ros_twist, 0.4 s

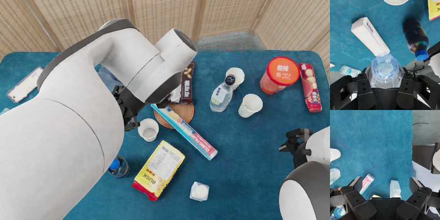R 329 -257 316, -2 0 -100, -100 0 2, 85. L 446 181 206, -36 57 -74, -87 -49 5, 44. Camera 242 12 856, 36 3 -93, 9 -100 0

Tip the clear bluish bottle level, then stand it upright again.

right_twist: {linear: {x: 0.000, y: 0.000, z: 0.000}, angular: {x: 0.00, y: 0.00, z: 0.00}}
right_gripper: {position: 0.085}
left_twist: {linear: {x: -0.001, y: 0.002, z: 0.000}, angular: {x: 0.01, y: -0.01, z: 0.00}}
left_gripper: {position: 0.004}
